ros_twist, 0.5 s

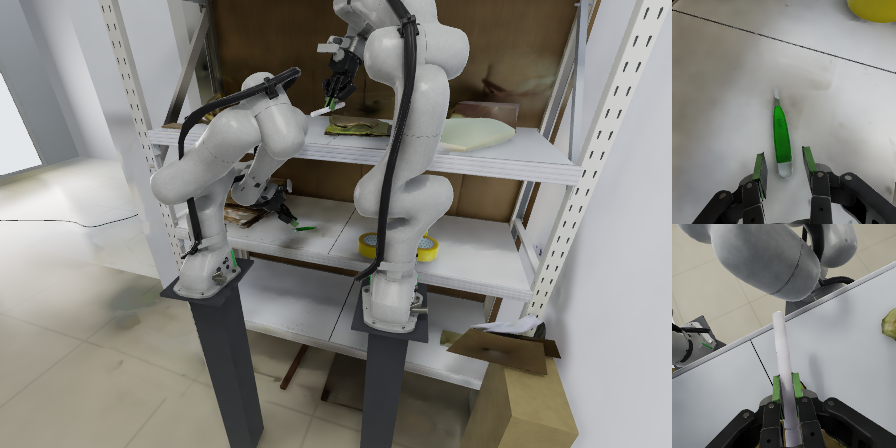R 299 -37 525, -49 28 -83, 43 90 5, 14. L 345 134 46, 29 -60 -74, -90 -44 0, 42. Camera -785 -302 681, 86 19 -47, 22 -98 0

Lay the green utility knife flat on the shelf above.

right_twist: {linear: {x: 0.060, y: 0.106, z: -0.031}, angular: {x: -0.02, y: 0.12, z: 0.18}}
right_gripper: {position: 0.000}
left_twist: {linear: {x: 0.000, y: -0.001, z: 0.000}, angular: {x: 0.00, y: 0.00, z: 0.00}}
left_gripper: {position: 0.042}
